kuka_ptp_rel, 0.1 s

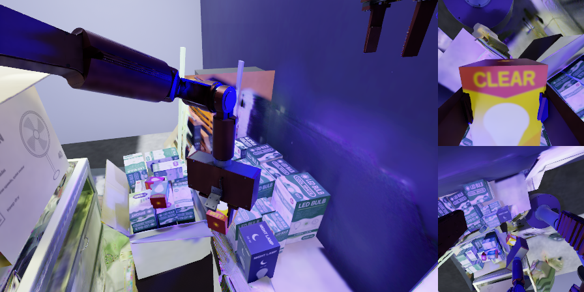R joints -109 -110 67 -26 31 -129 -81, 541 -303 746, -5 -8 -100, -100 3 5, 92. L joints 136 -107 -119 -57 16 -71 -8, 497 -4 363, -7 4 -100, 48 88 0, 43. Base. Camera 136 -1 781, 86 0 -51, 0 -100 0

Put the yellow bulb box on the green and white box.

L: GRIP(40.8)
